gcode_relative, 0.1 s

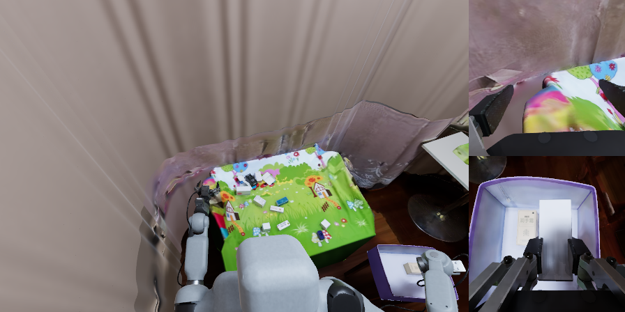R 97 -857 79, -5 -50 -86, -100 9 0, 27. L 664 204 158, 95 -14 -26, -14 -99 1, 100. Camera -63 73 1290, 62 -2 -78, -6 -100 -3

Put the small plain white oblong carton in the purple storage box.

T1 G91 G1 X1.0 Y0.8 Z0.5 A0.0 B0.0 C0.0 S0.0
